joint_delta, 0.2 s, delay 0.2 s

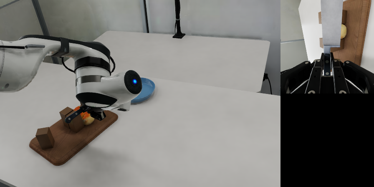R joints -8 1 -10 -126 55 103 -35, 515 35 159, 11 81 -57, -10 -56 -82, 16. Camera -18 -619 738, 67 49 -56, 51 -85 -12

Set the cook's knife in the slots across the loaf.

R501467509359725403373484
